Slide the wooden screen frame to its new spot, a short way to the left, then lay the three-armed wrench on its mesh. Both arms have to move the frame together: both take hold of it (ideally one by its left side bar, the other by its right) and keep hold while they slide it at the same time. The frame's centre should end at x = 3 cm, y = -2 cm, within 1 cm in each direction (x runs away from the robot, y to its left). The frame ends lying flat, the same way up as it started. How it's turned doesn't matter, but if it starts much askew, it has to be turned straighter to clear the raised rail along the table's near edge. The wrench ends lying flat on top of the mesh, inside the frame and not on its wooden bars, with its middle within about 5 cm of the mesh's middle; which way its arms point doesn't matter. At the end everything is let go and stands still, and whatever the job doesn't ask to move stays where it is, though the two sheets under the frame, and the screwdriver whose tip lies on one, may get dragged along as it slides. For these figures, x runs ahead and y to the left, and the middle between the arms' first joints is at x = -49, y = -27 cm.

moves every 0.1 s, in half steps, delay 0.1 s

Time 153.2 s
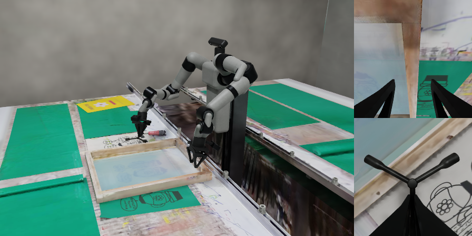C520 R445687681488590459405502531006e492642768 L518682586481598494535501406050e581582623

R509488420498488506495
R509488422498490506495
R512488419496488505495
R514494418497488503495
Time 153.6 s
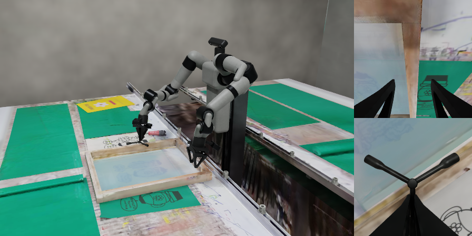C520 R448687667490590458403501524006e490639757 L518682586481598494535501406050e581582623

R515496422497488501495
R517498421497486501495e495470443
R518502419497486503495e498468440
R517502423497488503495
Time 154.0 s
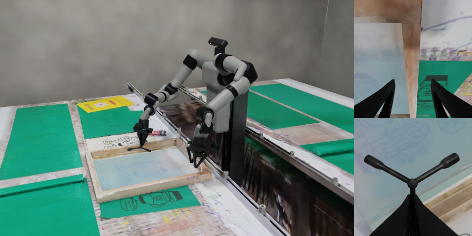C520 R451690654493590457401501517006e490635746 L518682586481598494535501406050e581582623

R517506423497488503495
R516510421497486503495
R519512424496486501495
R520516424497490501495
